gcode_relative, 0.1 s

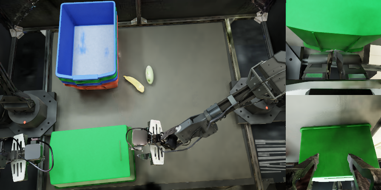R -175 28 113, -3 65 -76, -100 1 4, 55. L -193 387 115, 1 -42 -91, -99 -11 4, 0. Camera -285 9 1061, 31 -1 -95, -6 -100 -1

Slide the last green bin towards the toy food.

T1 G91 G1 X-1.7 Y2.0 Z-0.9 A0.2 B-0.5 C0.4 S54.1
T2 G91 G1 X-0.5 Y-1.2 Z-1.8 A-0.4 B-0.4 C-0.3 S0.0
